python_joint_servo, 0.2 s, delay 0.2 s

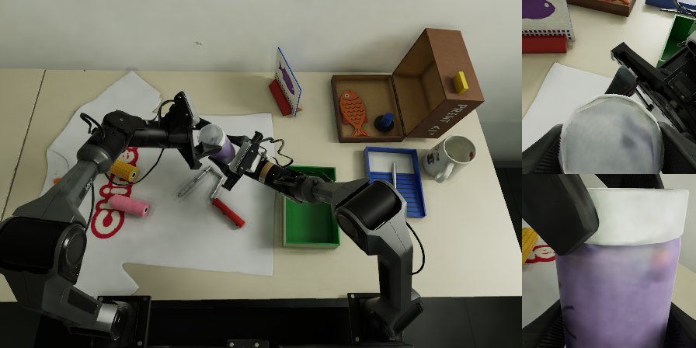R joints 36 121 -59 -26 -53 2, 394 73 114, 54 82 -17, 84 -52 17, 62. L joints -8 101 -70 -63 51 98, 390 90 183, 28 -73 -62, -93 -36 0, 63. Camera 2 -1 874, 39 -3 -92, -2 -100 3
right.servo_j([0.620, 2.107, -1.038, -0.458, -0.927, 0.034])
right.gripper.move(0.062)
left.servo_j([-0.137, 1.771, -1.223, -1.096, 0.893, 1.713])
left.gripper.move(0.063)

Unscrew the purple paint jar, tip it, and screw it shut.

right.servo_j([0.622, 2.105, -1.035, -0.455, -0.928, 0.031])
right.gripper.move(0.047)
left.servo_j([-0.152, 1.744, -1.185, -1.112, 0.833, 1.662])
left.gripper.move(0.047)
